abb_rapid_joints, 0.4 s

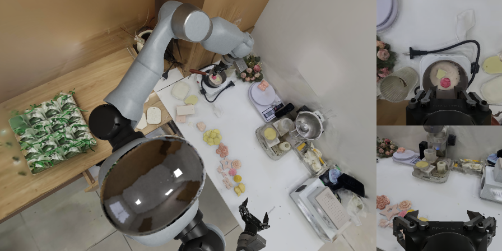R joints -121 73 71 134 20 -31 -37, 301 -348 154, 79 20 -58, 26 -97 1, 102. L joints 134 72 -50 -70 -58 14 52, 576 262 127, 1 9 -100, -100 9 0, 35. Camera -5 -4 1174, 26 12 -96, 78 -61 14
T_ROB_R: MoveAbsJ [-120.7,72.9,71.4,134.2,19.8,-31.2,-37.0], vmax, fine, tool0;
T_ROB_R: g_MoveTo 101.8;
T_ROB_L: MoveAbsJ [133.5,71.6,-50.5,-69.9,-58.3,14.0,52.4], vmax, fine, tool0;
T_ROB_L: g_MoveTo 35.5;

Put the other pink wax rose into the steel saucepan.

T_ROB_L: MoveAbsJ [128.9,72.5,-53.3,-75.4,-59.2,13.9,52.8], vmax, fine, tool0;
T_ROB_L: g_MoveTo 55.1;
